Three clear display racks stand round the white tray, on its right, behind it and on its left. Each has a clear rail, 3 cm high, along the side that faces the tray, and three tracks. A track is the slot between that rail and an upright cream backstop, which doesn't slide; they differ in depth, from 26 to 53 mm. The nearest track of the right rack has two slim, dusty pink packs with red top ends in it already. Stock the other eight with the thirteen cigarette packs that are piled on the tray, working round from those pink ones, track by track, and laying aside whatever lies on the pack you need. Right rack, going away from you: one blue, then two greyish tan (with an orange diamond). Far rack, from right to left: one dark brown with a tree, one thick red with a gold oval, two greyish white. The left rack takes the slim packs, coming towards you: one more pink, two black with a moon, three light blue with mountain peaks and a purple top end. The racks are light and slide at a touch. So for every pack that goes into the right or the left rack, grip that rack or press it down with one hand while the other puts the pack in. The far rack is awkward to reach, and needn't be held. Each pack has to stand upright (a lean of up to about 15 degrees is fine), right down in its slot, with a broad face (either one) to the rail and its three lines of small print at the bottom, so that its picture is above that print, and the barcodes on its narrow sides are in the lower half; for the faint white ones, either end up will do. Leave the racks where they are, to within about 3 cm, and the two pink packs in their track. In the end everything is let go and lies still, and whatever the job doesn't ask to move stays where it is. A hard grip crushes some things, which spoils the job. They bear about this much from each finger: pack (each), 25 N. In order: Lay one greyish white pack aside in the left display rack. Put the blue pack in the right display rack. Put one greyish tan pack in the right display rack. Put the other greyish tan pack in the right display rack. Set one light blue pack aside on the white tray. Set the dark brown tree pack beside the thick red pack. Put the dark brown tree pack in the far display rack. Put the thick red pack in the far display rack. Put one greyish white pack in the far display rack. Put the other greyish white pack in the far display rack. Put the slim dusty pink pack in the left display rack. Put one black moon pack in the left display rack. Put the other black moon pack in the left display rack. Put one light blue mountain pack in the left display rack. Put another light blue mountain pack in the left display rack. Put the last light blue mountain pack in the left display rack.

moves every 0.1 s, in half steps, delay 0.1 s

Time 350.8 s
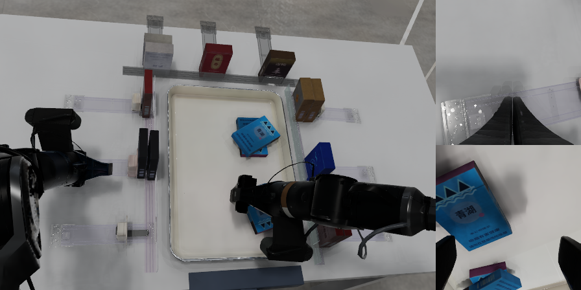C560 R552666312484594529401485494082 L479678331530582548595470492000

R541508472497476475500 L500514482492502503500
R530506481498484484500 L500514482494500501500
R524510487499488488500 L500516480494500503500
R521512490499490490500 L500516482494502503500
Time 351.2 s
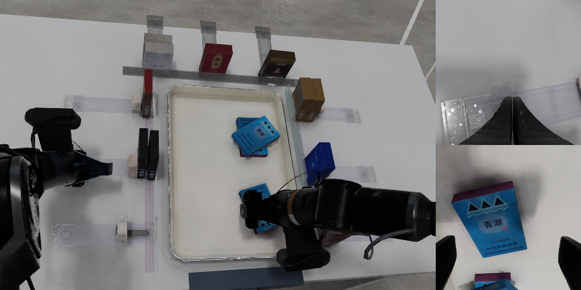C560 R556668308491596526402496481082 L479678331530582548595469492000

R521514490499492492500 L500516482494502503500
R519516492499492492500 L498516482492500503500
R519516492499492490500 L500516482494502503500
R519516492499490490500 L500514482494502503500
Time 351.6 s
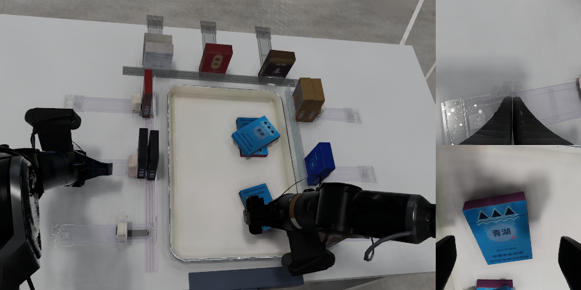C560 R558669307494597525403500477082 L479678331530582548595469492000

R517516492499492492500 L500516482494500503500
R515514494499494494500 L500516482492500503500
R510510497 L498514482492502503500
R508508497 L498514482492500503500
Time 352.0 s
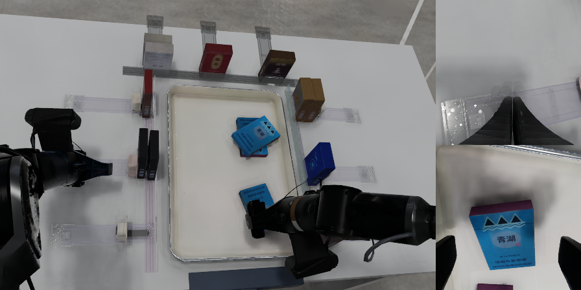C560 R559670306495597524403502474082 L479678331530582548595469492000

R508508499 L498516480494500503500
R508508499 L500516480494502503500
R508506499 L498516482494502503500
R506504499 L500516482494502503500
